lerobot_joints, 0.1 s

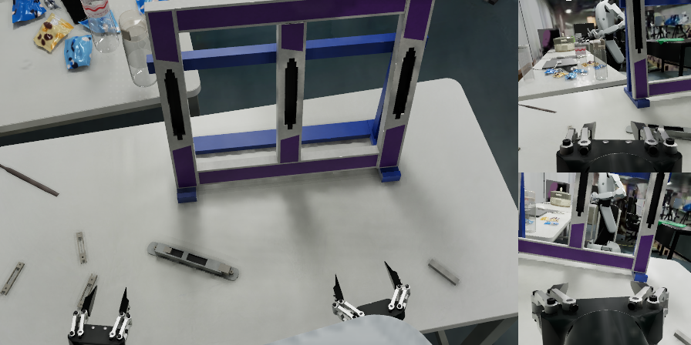R joints -107 83 30 133 -2 -13 10, 381 -260 113, 96 -12 -25, -8 -98 15, 90. L joints 88 -61 -27 -126 -19 21 2, 470 178 109, 91 -31 -28, -34 -94 -5, 51. Camera -7 45 1158, 52 -15 -84, -28 -96 0
{"right_j1.pos": -107.1, "right_j2.pos": 83.4, "right_j3.pos": 29.7, "right_j4.pos": 133.4, "right_j5.pos": -1.9, "right_j6.pos": -13.5, "right_j7.pos": 9.8, "right_grip.pos": 100, "left_j1.pos": 87.7, "left_j2.pos": -61.4, "left_j3.pos": -27.5, "left_j4.pos": -125.6, "left_j5.pos": -18.5, "left_j6.pos": 21.3, "left_j7.pos": 1.8, "left_grip.pos": 57}

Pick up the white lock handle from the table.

{"right_j1.pos": -107.1, "right_j2.pos": 83.4, "right_j3.pos": 29.7, "right_j4.pos": 133.4, "right_j5.pos": -1.9, "right_j6.pos": -13.5, "right_j7.pos": 9.8, "right_grip.pos": 100, "left_j1.pos": 81.4, "left_j2.pos": -52.4, "left_j3.pos": -26.2, "left_j4.pos": -123.3, "left_j5.pos": -17.5, "left_j6.pos": 24.9, "left_j7.pos": 10.0, "left_grip.pos": 54}
